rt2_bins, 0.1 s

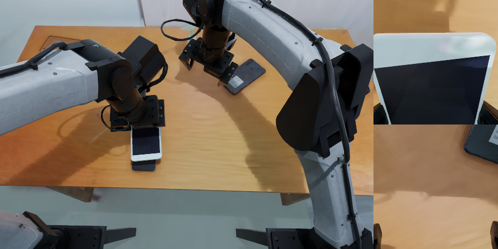R 432 -50 85, 11 6 -99, -49 -86 -11, 96. L 276 110 77, 10 -7 -99, 9 -99 8, 77. Camera 49 -1 554, 43 0 -90, 1 -100 0

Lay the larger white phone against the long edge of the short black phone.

0 132 122 127 128 127 123 6 127 123 127 128 129 126 91
